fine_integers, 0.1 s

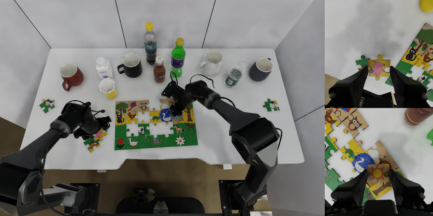R 357 -79 37, 14 25 -96, 84 -55 -2, 55. L 239 252 48, 1 0 -100, 48 -88 0, 56. Camera 0 -8 850, 39 -1 -92, -1 -100 0
35689,-7884,3680,-26115,-14087,-3578,5497,23910,25203,4765,30442,7719,123,5571

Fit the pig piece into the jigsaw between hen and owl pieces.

35925,-10062,3776,-27111,-12765,-4024,4860,24726,23268,4462,31288,4248,72,4950
